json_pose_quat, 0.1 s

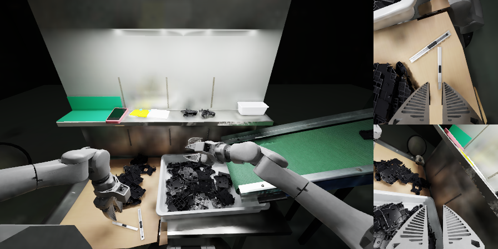R 349 13 257, 59 64 -49, 74 -20 64, 35. L 149 333 66, 0 0 -100, -97 25 0, 29. Base. Camera -233 23 759, 86 -1 -51, 0 -100 0
{"right": {"position": [0.349, 0.013, 0.257], "rotation": [0.001, -0.587, -0.631, -0.507], "gripper": 0.035}, "left": {"position": [0.149, 0.333, 0.066], "rotation": [0.000, 0.613, -0.790, -0.002], "gripper": 0.029}, "base": [0.000, 0.000, 0.000]}

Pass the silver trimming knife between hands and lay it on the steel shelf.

{"right": {"position": [0.349, 0.013, 0.258]}, "left": {"gripper": 0.030}, "base": [0.002, -0.001, 0.000]}
